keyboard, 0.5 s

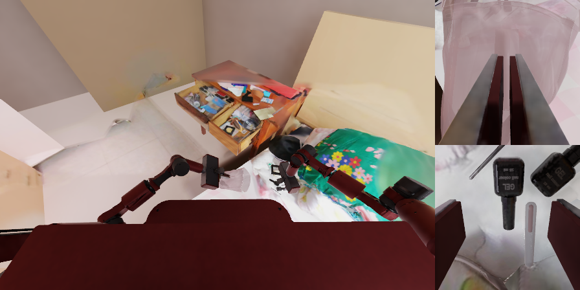R 406 865 384, 13 99 1, -11 0 99, 50. L 47 719 366, 79 61 5, 0 8 -100, 3. Base. Camera 938, 0 78 63, 100 0 0

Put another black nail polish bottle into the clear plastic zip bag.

R> d24 f16 w4 q1 x23 L> x3
